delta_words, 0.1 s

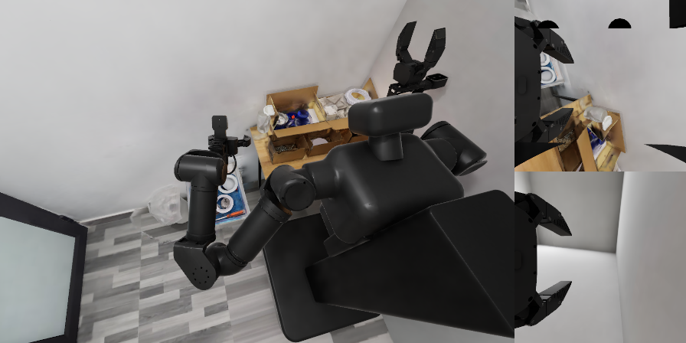R 474 277 657, -17 -95 25, -11 27 96, 108. L -110 673 566, 1 61 79, 100 2 -3, 108. Camera 885, 0 86 51, 100 0 0

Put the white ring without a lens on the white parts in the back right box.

L right 3 down 27 near 11 tipnear 2 ccw 1 tipright 1 close 6
